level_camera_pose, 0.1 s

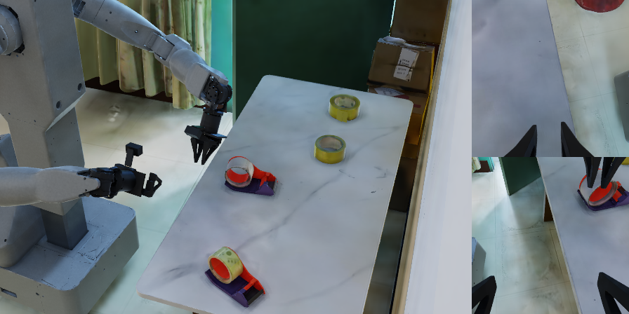R -259 1247 1489, 45 54 71, 87 -8 -49, 89. L -108 1255 1589, -27 84 -47, -86 0 50, 20. Base. Head 0 54. Camera 1408, 0 62 79, 100 0 0
R435812622545554571587492451089 L473814647473584453414500550020 B500500500 E500500

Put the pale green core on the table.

L473814647473584453414500550021 B510498497
